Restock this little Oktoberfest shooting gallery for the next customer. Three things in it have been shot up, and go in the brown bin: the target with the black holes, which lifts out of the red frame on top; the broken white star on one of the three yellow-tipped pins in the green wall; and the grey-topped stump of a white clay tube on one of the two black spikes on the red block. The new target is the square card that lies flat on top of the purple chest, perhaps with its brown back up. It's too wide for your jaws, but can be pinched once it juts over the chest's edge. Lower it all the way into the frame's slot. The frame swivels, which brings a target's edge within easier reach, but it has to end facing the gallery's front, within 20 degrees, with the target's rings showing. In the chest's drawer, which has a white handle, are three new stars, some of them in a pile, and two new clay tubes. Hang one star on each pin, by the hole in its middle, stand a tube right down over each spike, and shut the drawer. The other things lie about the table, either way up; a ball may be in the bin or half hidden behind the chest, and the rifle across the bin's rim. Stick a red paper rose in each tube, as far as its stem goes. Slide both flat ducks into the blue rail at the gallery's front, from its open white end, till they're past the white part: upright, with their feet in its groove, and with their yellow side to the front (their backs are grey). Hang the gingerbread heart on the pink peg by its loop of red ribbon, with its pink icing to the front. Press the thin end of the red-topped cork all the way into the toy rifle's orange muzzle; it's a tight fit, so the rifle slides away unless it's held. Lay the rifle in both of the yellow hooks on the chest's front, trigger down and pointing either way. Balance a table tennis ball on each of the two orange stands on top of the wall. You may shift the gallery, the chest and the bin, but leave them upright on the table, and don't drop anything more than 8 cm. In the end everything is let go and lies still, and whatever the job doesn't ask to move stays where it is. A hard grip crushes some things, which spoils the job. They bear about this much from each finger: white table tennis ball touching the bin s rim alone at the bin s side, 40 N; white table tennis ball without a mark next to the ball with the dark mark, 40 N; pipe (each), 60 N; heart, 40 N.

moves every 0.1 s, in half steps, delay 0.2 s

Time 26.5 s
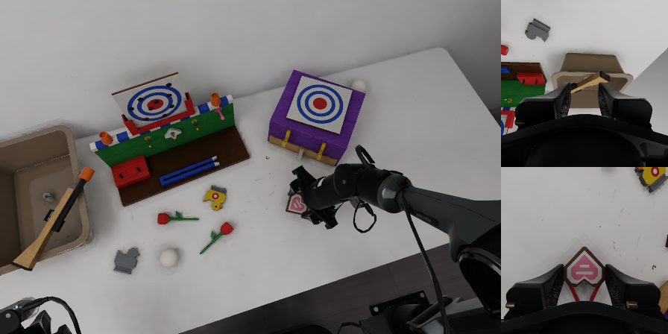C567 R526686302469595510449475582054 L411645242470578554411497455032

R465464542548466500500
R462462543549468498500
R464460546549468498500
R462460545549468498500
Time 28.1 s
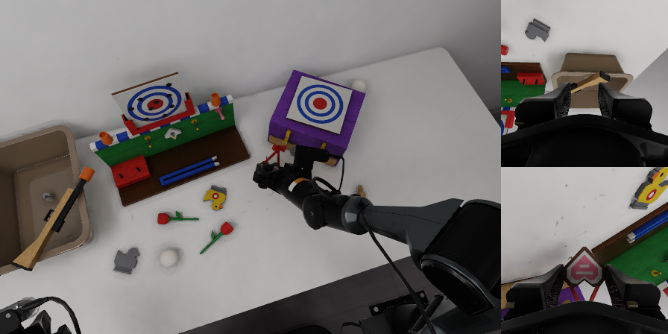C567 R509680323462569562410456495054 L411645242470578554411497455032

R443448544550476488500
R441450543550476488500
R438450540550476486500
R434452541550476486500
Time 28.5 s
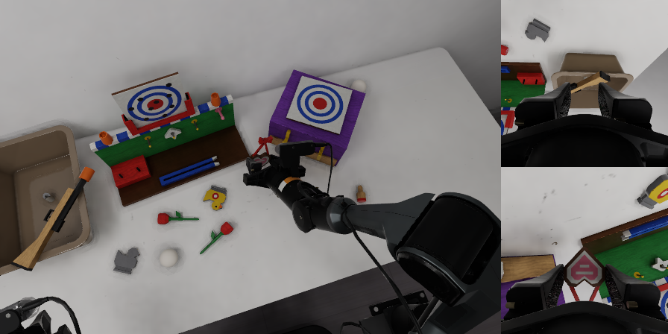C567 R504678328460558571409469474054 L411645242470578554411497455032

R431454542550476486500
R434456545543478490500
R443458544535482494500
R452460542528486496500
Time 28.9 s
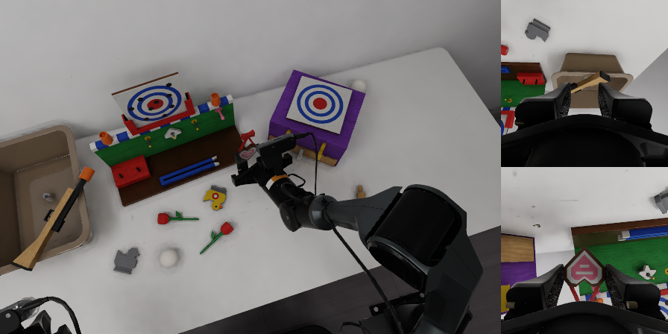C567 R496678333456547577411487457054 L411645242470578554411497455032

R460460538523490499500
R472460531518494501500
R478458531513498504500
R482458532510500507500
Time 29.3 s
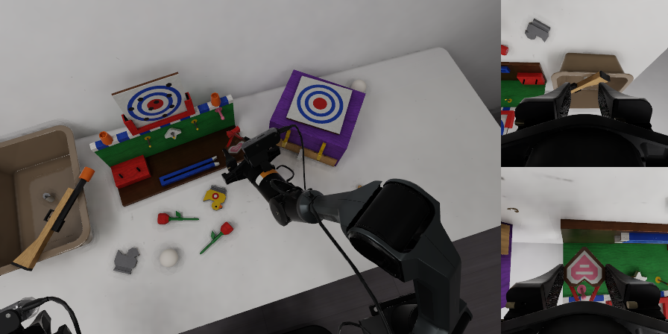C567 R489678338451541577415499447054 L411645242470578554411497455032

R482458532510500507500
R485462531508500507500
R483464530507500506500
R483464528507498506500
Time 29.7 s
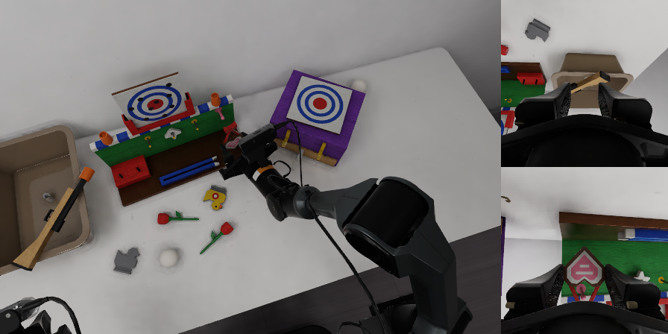C567 R487678341451539578415501447054 L411645242470578554411497455032

R485464523507498504500
R488462519507500504500
R489462516507500506500
R489462516507500506500
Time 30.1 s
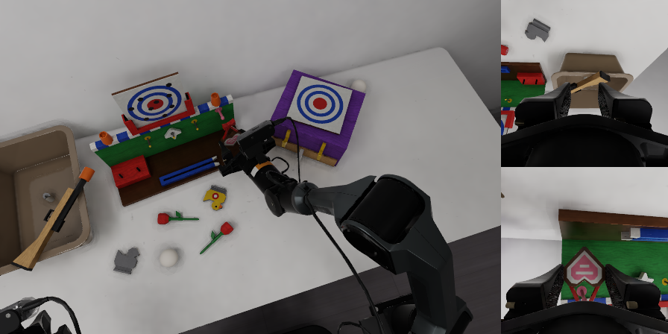C567 R487678343451539578416501446054 L411645242470578554411497455032

R491462516507500506500
R492462514507500506500
R492466512507500506500
R494472507505500506500
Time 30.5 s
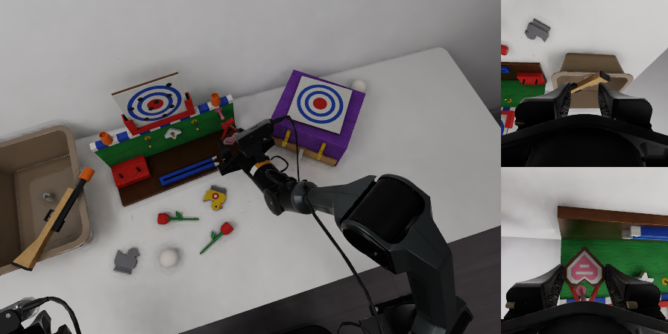C567 R486677344451539578416501446054 L411645242470578554411497455032

R496478505
R497484503
R499492502
hold
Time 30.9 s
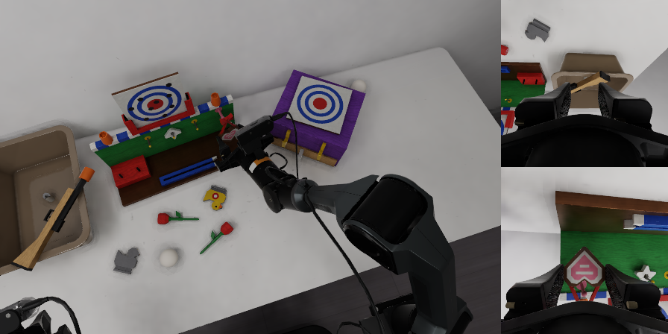C567 R485675345450536579416500446054 L411645242470578554411497455032

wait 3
R494494505502500501500
R489486507505500504500
R491488508
R494494505
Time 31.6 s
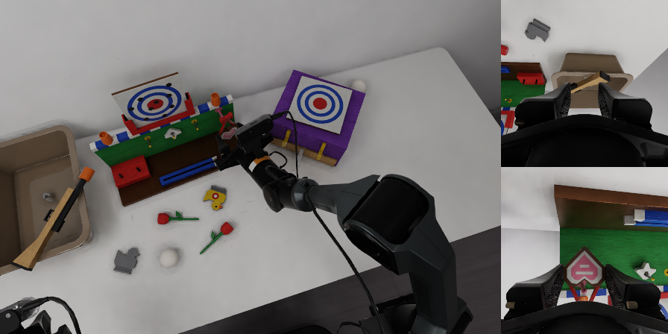C567 R485673345450535579416500446054 L411645242470578554411497455032

hold
hold
R498504499
R498504499
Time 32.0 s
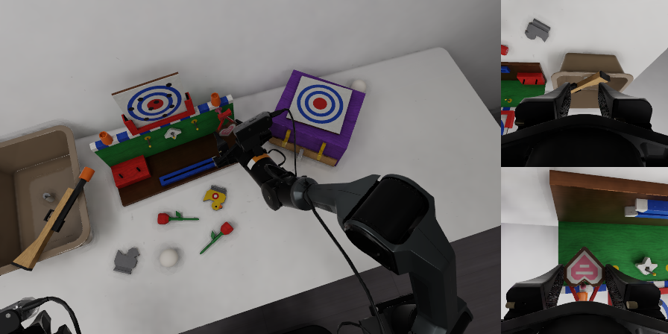C567 R484672346449533579416500446054 L411645242470578554411497455032

R498504499
R498504499
R501506498
R501506498
R501506498
R501506498
R501506498
R501504498
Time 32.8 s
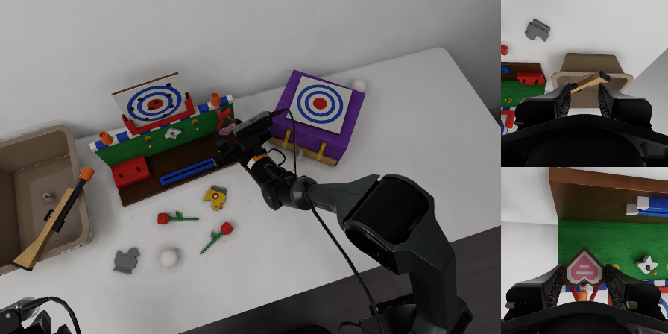C567 R484671346449533580416500446054 L411645242470578554411497455032

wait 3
R498502508497498497500
R493504517
R489504522
R490504526
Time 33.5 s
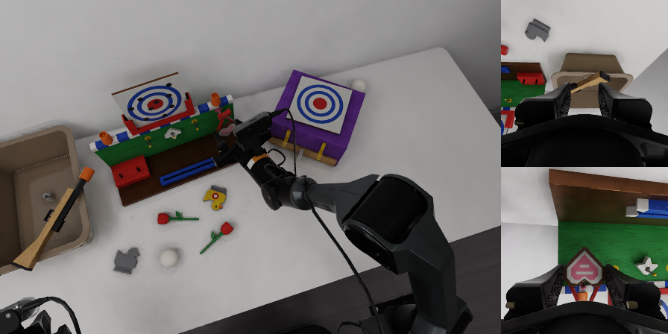C567 R483672347449533579416500446054 L411645242470578554411497455032

R492504527
R492504527
R494502519
R496508513
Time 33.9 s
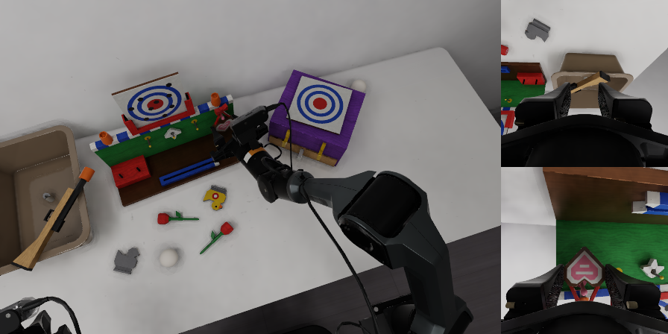C567 R482672350449534579416499446054 L411645242470578554411497455032

R497512510
R498514508
R500514508
R500514508
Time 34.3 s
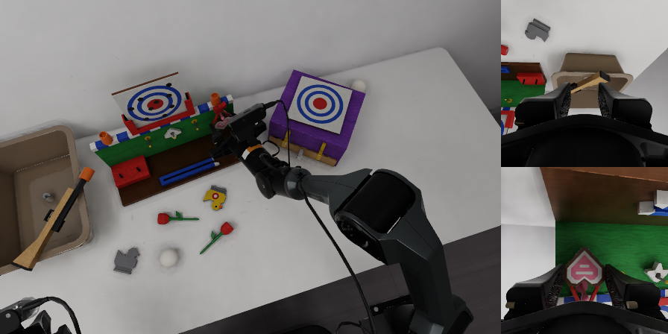C567 R481674352449534579416499446054 L411645242470578554411497455032

R500512506
R500506506
R500500506
R498496506
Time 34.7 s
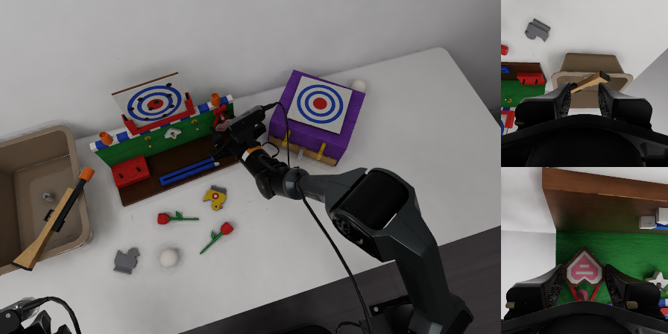C567 R481677352449535578416500445054 L411645242470578554411497455032

R499496504
R499496504
R499496504
R499496504
hold
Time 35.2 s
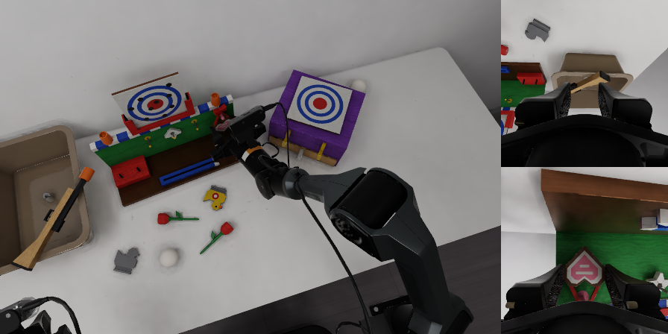C567 R481677353449535578416500445054 L411645242470578554411497455032

hold
hold
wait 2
R500502500500500500514
R500502500500500500510
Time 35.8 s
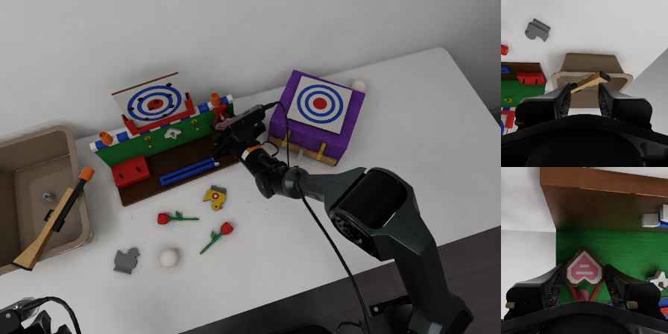C567 R481677353449535579416500445054 L411645242470578554411497455032

hold
hold
hold
hold
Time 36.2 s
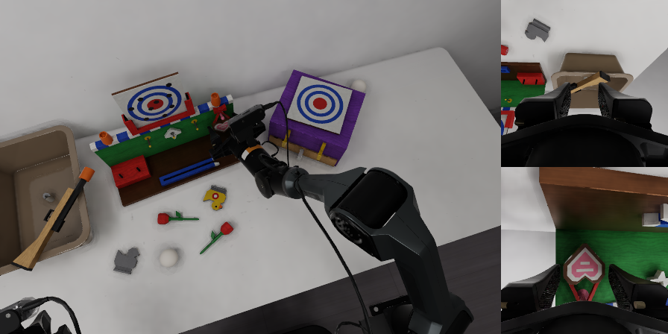C567 R481677353449534579416500445064 L411645242470578554411497455032

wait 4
R511492478 L507494525502508499500
R523486457 L517488549505514497500
R537476438498496499500 L532490568505522491500
R541464431496496499500 L547490581506524487500
R533462437496496501500 L547494572504522487500
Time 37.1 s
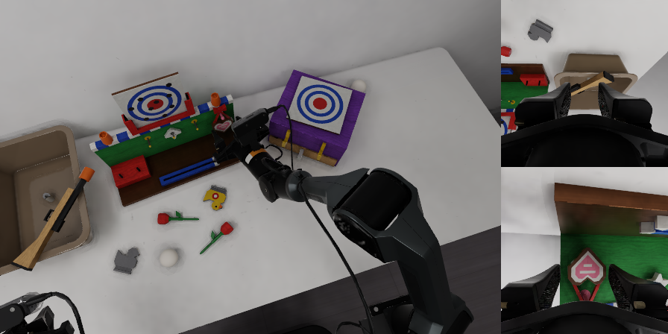C567 R484677350450536578416501446064 L412645245473579555409498458032

R540464443490496497500 L555504566503522484500
R550466444485494494500 L563510562499520481500
R561468443480494490500 L571516563498522479500
R547480460483496493500 L551508546500516485500
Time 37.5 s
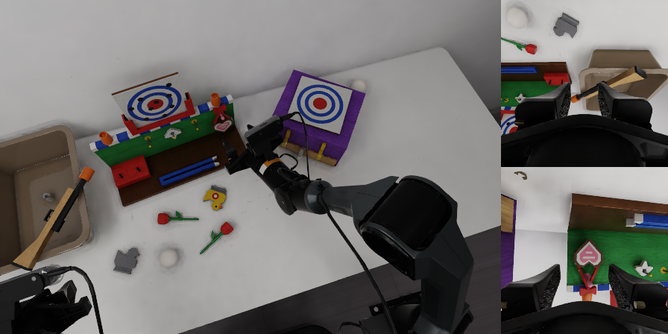C567 R491672341449539576417501444064 L420646255486581557405506469032

R551486463483500493500 L555510541500516485500
R560486459482500490500 L563516542497516482500
R572482453480502490500 L576520547496518480500
R554486464485502494500 L556512537498514485500
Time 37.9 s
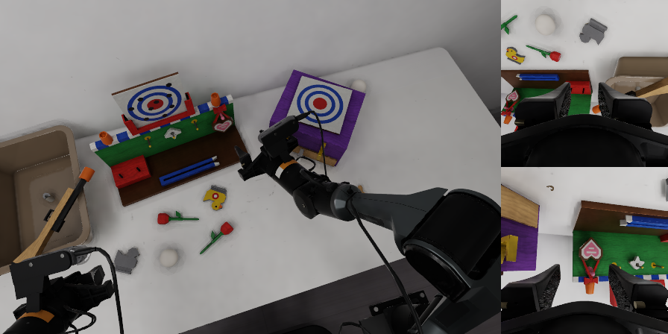C567 R499667334449548572418499442064 L429650262500584554404514477032

R555488462485502494500 L558514536500512487500
R561488457483504493500 L564518536498514487500
R573486451479506492500 L578524540496516486500
R555492462483504493500 L557514532499510489500
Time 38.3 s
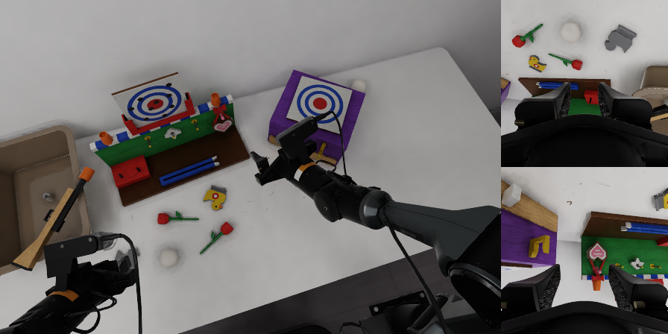C567 R508664329452555568418498443064 L439655266511586550404522484032

R556494460483506495500 L559514532500510492500
R563492456483508495500 L566518536500512492500
R574488449481508494500 L578524540501514490500
R556494460485508495500 L557516532502508492500
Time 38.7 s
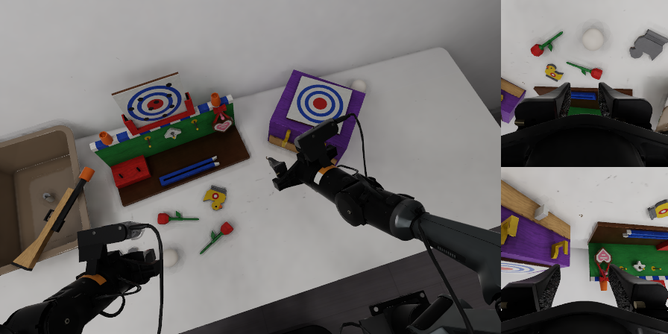C567 R518661323456562565416497446064 L449659270519587546404527490032

R556494458487508496500 L558514536504508495500
R562492454484510497500 L565518540506510495500
R572488448482512497500 L576522547507512496500
R552494459486510498500 L556514535507508496500
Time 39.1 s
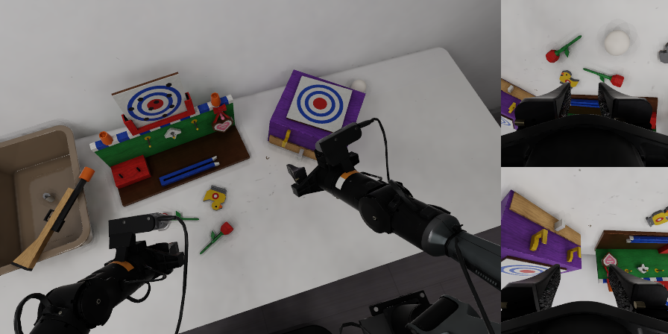C567 R528658318460567562413495450064 L459663275525586544405530495032

R554494460486510498500 L557512540511510499500
R561492457488512499500 L564514546515510500500
R571488452486514498500 L574518553516512501500
R551494461488510499500 L555510541512508501500
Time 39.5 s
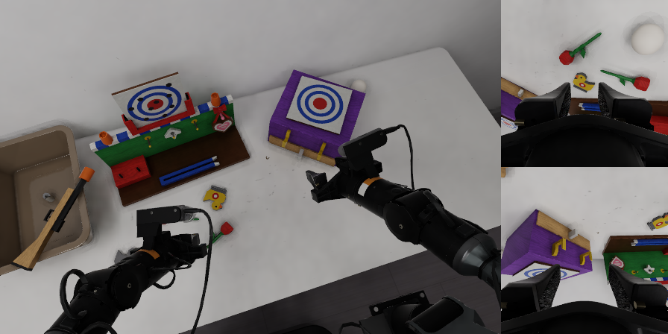C567 R537655312465572560410493456064 L468667280528585545405531500032

R548494464490512497500 L555508546516508503500
R552490465492514498500 L562508550518510503500
R563486464492518498500 L572512559524512505500
R546494470492512498500 L554506543518510503500
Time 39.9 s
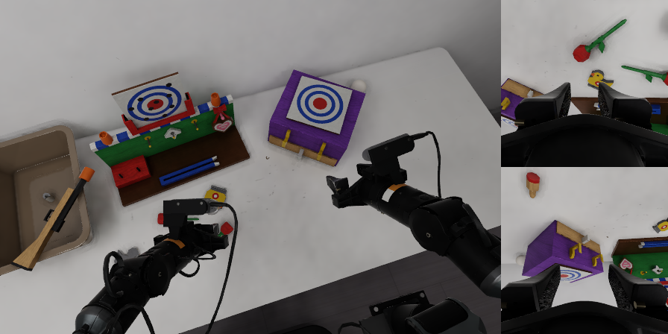C567 R546652308470574560407493463064 L477671286530582548405530507032

R544496471493512496500 L555504546520508502500
R548494471493512494500 L562502550522510502500
R555492468494516492500 L574504560528512504500
R540496477495512494500 L556500544522508502500
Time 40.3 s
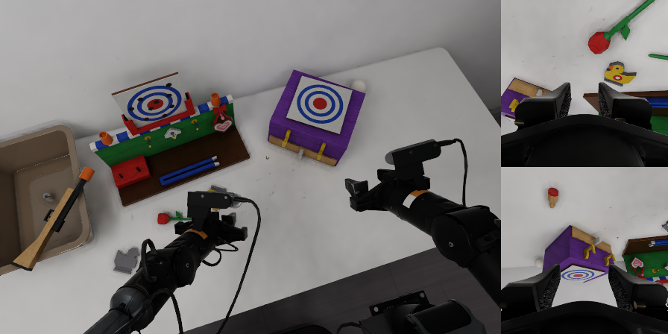C567 R555650304476576561405494471064 L486673293530578554405527515032

R536496477497512497500 L556500544524508503500
R538494476497514495500 L562500550526510504500
R544494471495514494500 L577500558530512503500
R532498476495510496500 L558498542525508501500
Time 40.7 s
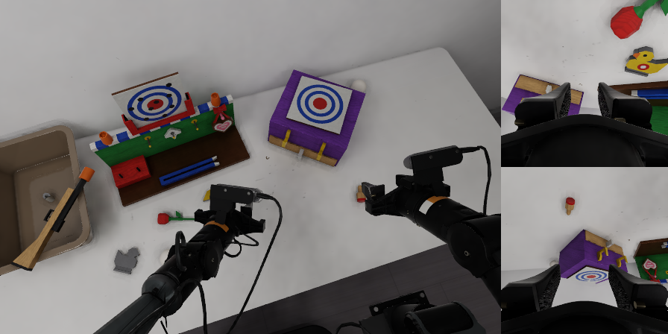C567 R561648302483577561403496477064 L494675299531573560405523521032

R526500474495508496500 L558496542525508501500
R523502471497508497500 L565498547529508502500
R526502468495510496500 L578498554532510503500
R524506469495510496500 L579500557536510506500
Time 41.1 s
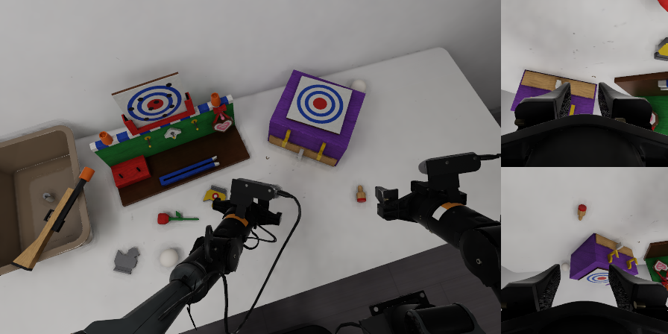C567 R567647299489579561401499484064 L503677306533566568406518528032

R522510469493508496500 L577502556536508506500
R519510472494508498500 L570502552532506503500
R515510477494506498500 L553498539525504501500
R510510482496504499500 L542500535518502501500
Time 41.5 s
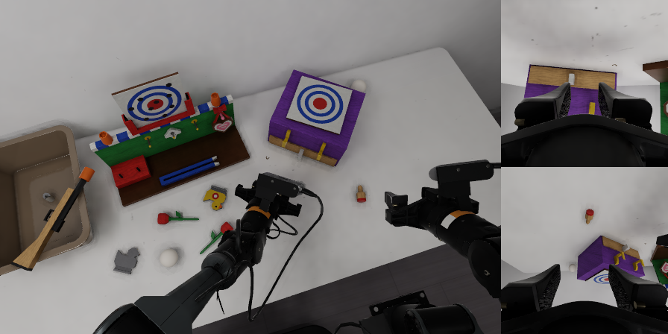C567 R571646295494579561401501488064 L514679315535555576407509536032

R505510485 L533500535514502502500
R504510487 L530502534512502501500
R504510487 L526502526510502501500
R504510487496502501500 L523500521508500500500
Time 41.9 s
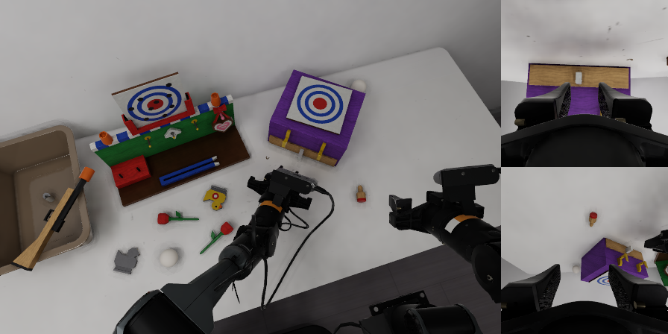C567 R573647294496580560400502490064 L521682322535548580408504538032

R501508488 L520498518506500500500
R498508487 L520496518506500500500
R497508489 L518496516506502500500
R497508489 L519498514506502500500
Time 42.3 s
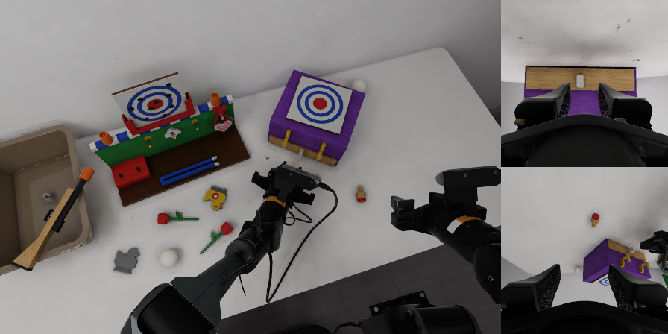C567 R574647293497580560400503492064 L524684326535546582408501539032

R497508489 L517498511
R498506491 L514496508
R498504493 L511494505
R499502498 L510494503
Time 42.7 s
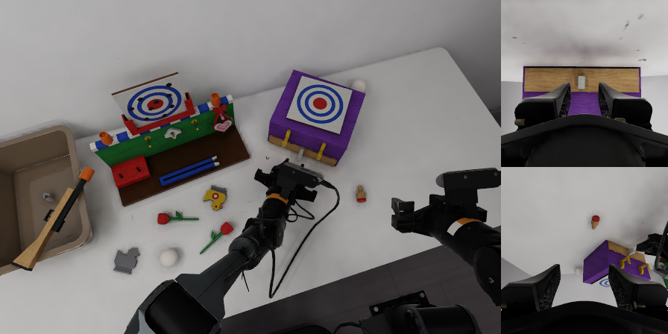C567 R574647292497580560400503492064 L526685328536544582408501539032

L508494500
L508494500
L508492500
L508494500
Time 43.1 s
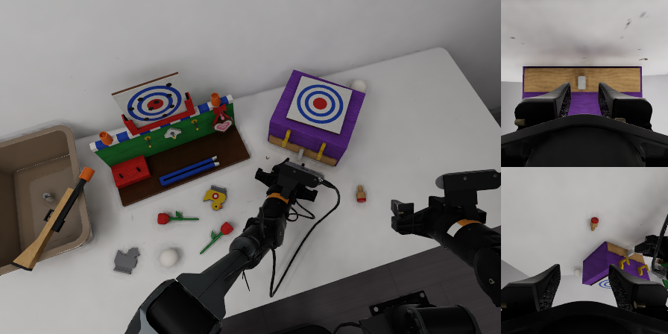C567 R574648292497581559400502492064 L526685328536544582408500540032

L506496500
L504498499
hold
hold
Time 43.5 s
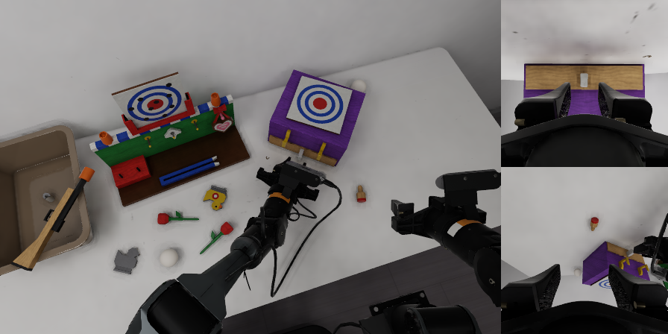C567 R574648292497581559400502492064 L527684328536543583408501540032

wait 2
L504506516
L507510527
L507512531500498500500
L504514528
L498512522
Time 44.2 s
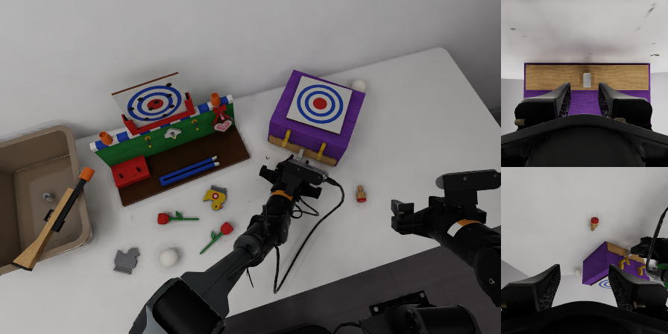C567 R574648292497581559400502492064 L529684330537542583408501540032

L496510520
L497510518
L499510518
L499510518
